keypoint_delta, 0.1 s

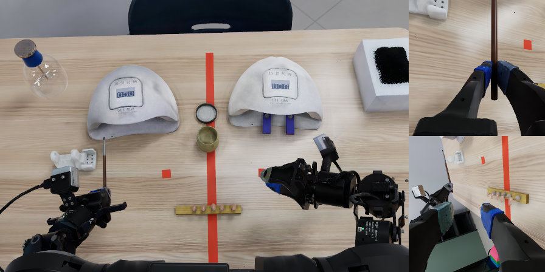R 99 732 239, -86 43 29, 40 90 -14, 28. L -221 784 230, 20 70 69, 93 -35 9, 6. Camera 867, -2 91 41, 100 3 0

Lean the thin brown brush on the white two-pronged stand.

R500500500498496501501504500 L480507505473503503482495504
